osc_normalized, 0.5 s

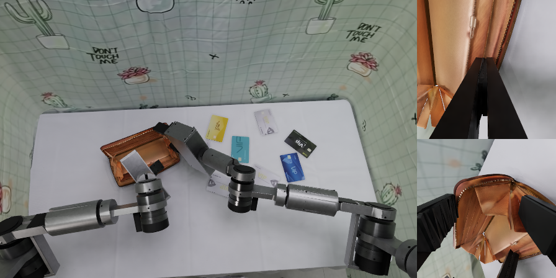R 523 116 76, 55 63 -54, -36 -41 -84, 69. L 432 189 24, 35 23 -91, -73 -54 -42, 0. Camera 190 14 832, 39 -2 -92, -5 -100 0

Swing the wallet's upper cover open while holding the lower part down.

[0.034, -0.032, 0.029, 0.000, 0.000, 0.000, -0.95, 0.000, -0.016, 0.059, -0.004, 0.000, -0.002, 1.00]
